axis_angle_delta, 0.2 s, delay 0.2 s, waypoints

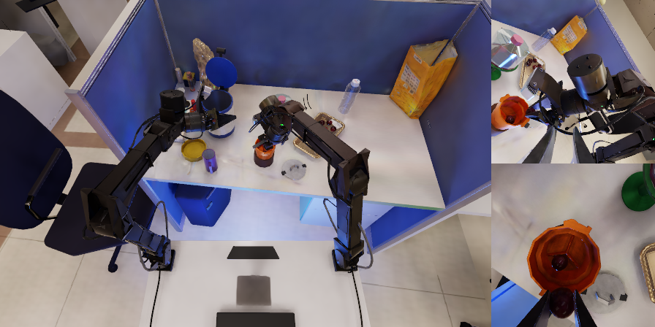R 383 -63 145, 24 14 -96, 53 -85 0, 22. L 359 67 316, 32 -92 -21, -52 -36 77, 20. Camera -172 12 916, 52 1 -85, 1 -100 -1

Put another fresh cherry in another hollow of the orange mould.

right position: 2.9 0.7 -1.5; rotation: -0.52 0.86 0.00 7.0; gripper: 1.8
left position: 0.0 0.0 0.0; rotation: 0.99 0.13 -0.09 0.4; gripper: 2.0
